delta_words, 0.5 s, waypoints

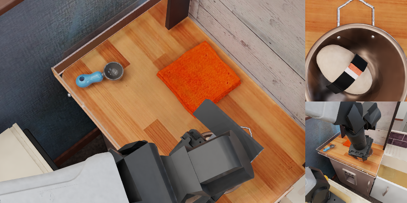R 47 698 136, 33 88 32, 70 0 -71, 35. Camera 758, 0 93 38, 100 0 0

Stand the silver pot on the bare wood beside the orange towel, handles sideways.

R left 8 up 11 away 14 tipaway 1 ccw 47 tipleft 2 close 35
